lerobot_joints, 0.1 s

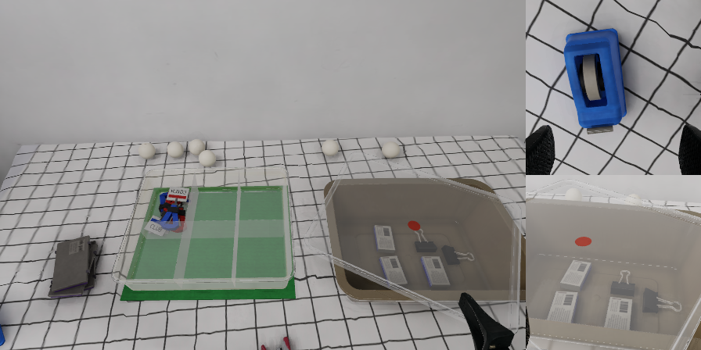R joints 5 0 3 4 19 -6, 177 -274 145, 94 10 -33, 12 -99 3, 100. L joints 43 81 -54 -4 60 10, 199 469 140, 9 7 -99, 57 -82 -1, 66. Camera 13 18 546, 69 2 -73, 0 -100 -3
{"right_j1.pos": 4.7, "right_j2.pos": -0.3, "right_j3.pos": 3.3, "right_j4.pos": 4.3, "right_j5.pos": 19.5, "right_j6.pos": -6.1, "right_grip.pos": 100, "left_j1.pos": 42.9, "left_j2.pos": 81.4, "left_j3.pos": -53.6, "left_j4.pos": -4.0, "left_j5.pos": 60.3, "left_j6.pos": 10.0, "left_grip.pos": 67}

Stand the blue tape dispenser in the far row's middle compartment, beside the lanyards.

{"right_j1.pos": 4.7, "right_j2.pos": -0.3, "right_j3.pos": 3.3, "right_j4.pos": 4.3, "right_j5.pos": 19.5, "right_j6.pos": -6.1, "right_grip.pos": 100, "left_j1.pos": 45.9, "left_j2.pos": 83.1, "left_j3.pos": -51.8, "left_j4.pos": -4.9, "left_j5.pos": 57.6, "left_j6.pos": 11.4, "left_grip.pos": 67}
